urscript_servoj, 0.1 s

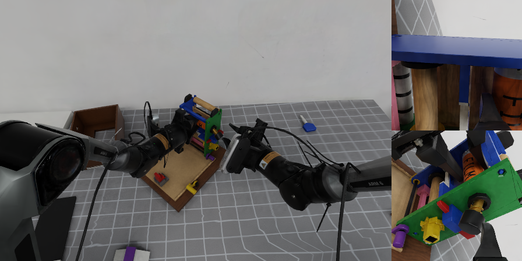R joints 37 107 -38 8 -54 -55, 383 -41 158, 83 50 -24, 48 -45 75, 37. L joints -22 122 -52 24 -53 -104, 455 51 132, 74 -65 -19, 14 -12 98, 28. Camera 11 38 597, 66 2 -75, 0 -100 -3
servoj([0.6480, 1.8618, -0.6548, 0.1412, -0.9377, -0.9513]) # right
rq_move(161) # right
servoj([-0.3767, 2.1222, -0.9070, 0.4150, -0.9306, -1.8120]) # left
rq_move(184) # left

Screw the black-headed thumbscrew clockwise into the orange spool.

servoj([0.6471, 1.9037, -0.6547, 0.1202, -0.9862, -0.9516]) # right
rq_move(163) # right
rq_move(255) # left
